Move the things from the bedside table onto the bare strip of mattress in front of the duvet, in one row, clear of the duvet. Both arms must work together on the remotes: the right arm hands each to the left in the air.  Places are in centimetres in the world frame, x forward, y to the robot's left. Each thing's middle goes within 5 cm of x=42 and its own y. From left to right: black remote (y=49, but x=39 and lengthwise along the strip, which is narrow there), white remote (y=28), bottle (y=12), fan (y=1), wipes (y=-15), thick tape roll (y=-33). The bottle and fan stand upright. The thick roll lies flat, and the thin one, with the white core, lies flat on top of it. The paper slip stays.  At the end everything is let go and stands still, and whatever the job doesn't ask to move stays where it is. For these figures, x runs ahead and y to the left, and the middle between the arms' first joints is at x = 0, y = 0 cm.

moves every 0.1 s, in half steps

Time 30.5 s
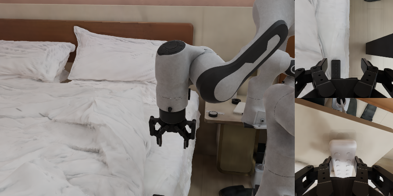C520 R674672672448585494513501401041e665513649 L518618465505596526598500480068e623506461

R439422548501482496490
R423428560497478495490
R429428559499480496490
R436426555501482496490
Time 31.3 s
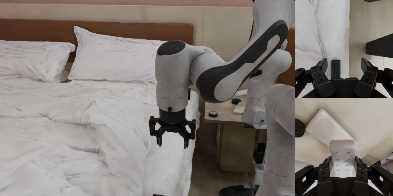C520 R653649689454587483535500406041e640504633 L518618465505596526598500480068e623506461

R504506499
R497498505
hold
hold
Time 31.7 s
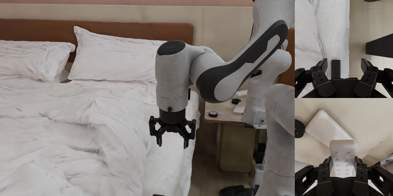C520 R653649689454587483535500406041e640504633 L518618465505596526598500480068e623506461

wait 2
R497500503e500500502
R482496510500496498490e496500501
R462492521499490496490e489500498
R439486532499486494490e485500495
R422484536501484496490e482500492
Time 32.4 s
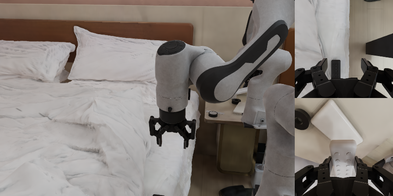C520 R644647694458588479542499409041e638504632 L518618465505596526598500480068e623506461

R405480533501482496490e481500488
R383478528501478494490e480500482
R365474519501474494490e479500478
R349470504503474493490e482500473
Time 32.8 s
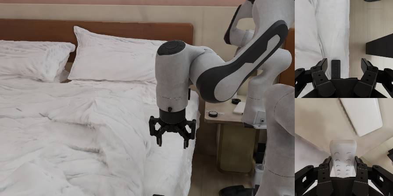C520 R618643698466590473558498419041e634504628 L518618465505596526598500480068e623506461

R339468486503474493490e484500467
R330466464505472495490e489500461
R327466440505470497490e496500462
R332466416503470497490e504502462
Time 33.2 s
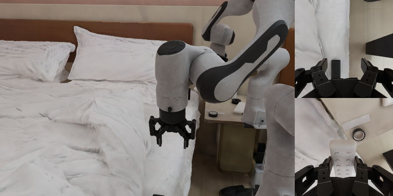C520 R582635688476592470575498434041e632504620 L518618465505596526598500480068e623506461

R339466392503470497490e508502463
R351464371503470497490e515502466
R372464356504472499490e523502464
R392466344504472501490e528504469
